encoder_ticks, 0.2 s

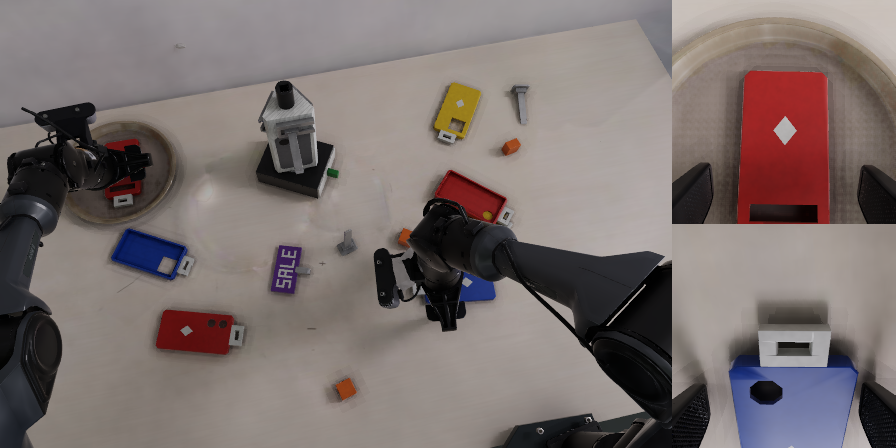R joints 20 113 -59 -11 50 -45, 280 -189 15, -4 -19 -98, 99 -14 -1, 79. L joints -2 141 -109 -3 36 2, 585 292 48, 50 -1 -87, -2 -100 0, 80. Camera 116 11 764, 37 -8 -92, -21 -98 0
2280,3334,1372,1919,2614,1532,79,2026,3647,811,2013,2452,2074,80

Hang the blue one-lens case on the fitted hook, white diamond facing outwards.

2273,3331,1379,1919,2598,1535,80,2028,3643,814,2012,2454,2077,80
